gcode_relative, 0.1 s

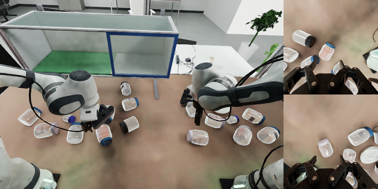R 315 -314 179, -9 -25 -96, 91 -42 2, 88. L 252 262 183, 5 4 -100, -84 54 -2, 88. Camera -144 34 822, 71 -1 -71, 2 -100 3

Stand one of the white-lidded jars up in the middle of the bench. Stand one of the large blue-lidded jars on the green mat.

T1 G91 G1 X-3.8 Y6.8 Z-8.3 A-0.2 B0.5 C2.2 S87.8
T2 G91 G1 X-4.3 Y-5.9 Z-8.0 A0.4 B0.0 C-3.6 S87.5
